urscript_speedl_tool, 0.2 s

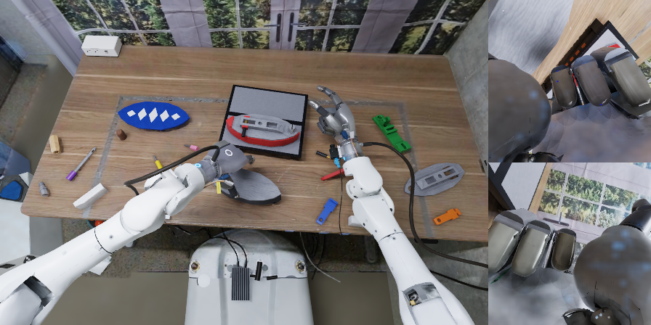R 191 687 521, -89 -10 44, -34 -49 -80, 95, tips -81 -111 226, -87 -228 224, -31 -144 132, -12 -150 120, 3 -158 114. L -32 769 310, -4 100 4, 34 -2 94, 95, tips -84 112 221, -87 226 218, -29 146 128, -12 151 121, 5 160 111. Camera 855, -1 91 42, 100 2 0

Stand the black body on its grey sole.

speedl(in_tool([0.000, 0.000, 0.000, 0.00, 0.00, 0.00]), a=5) # right
rq_move(0) # right
set_thumb([0.000, 0.000, 0.000]) # right
set_index([0.000, 0.000, 0.000]) # right
set_middle([0.000, 0.000, 0.000]) # right
set_ring([0.000, 0.000, 0.000]) # right
set_little([0.000, 0.000, 0.000]) # right
speedl(in_tool([0.009, 0.002, 0.058, 0.00, 0.00, 0.00]), a=5) # left
rq_move(0) # left
set_thumb([0.000, 0.000, 0.000]) # left
set_index([0.000, 0.000, 0.000]) # left
set_middle([0.000, 0.000, 0.000]) # left
set_ring([0.000, 0.000, 0.000]) # left
set_little([0.000, 0.000, 0.000]) # left
